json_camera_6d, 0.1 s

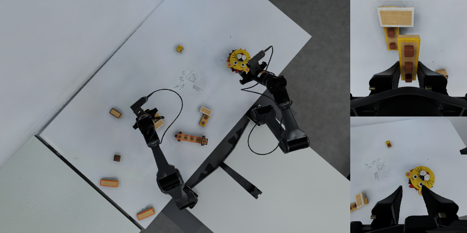R 332 -229 1180, -36 -41 84, 78 -63 2, 47. L -155 -2 1255, -14 -14 98, -77 64 -2, 31. Camera 1340, 0 -4 -100
{"right": {"position": [0.332, -0.229, 1.180], "rotation": [-0.516, -0.660, -0.546, 0.778, -0.628, 0.024], "gripper": 0.047}, "left": {"position": [-0.155, -0.002, 1.255], "rotation": [0.623, 0.757, 0.198, -0.770, 0.638, -0.016], "gripper": 0.031}}

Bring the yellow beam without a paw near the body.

{"right": {"position": [0.332, -0.229, 1.180], "rotation": [-0.516, -0.660, -0.546, 0.778, -0.627, 0.024], "gripper": 0.048}, "left": {"position": [-0.113, -0.013, 1.256], "rotation": [0.656, 0.731, 0.187, -0.742, 0.670, -0.017], "gripper": 0.000}}
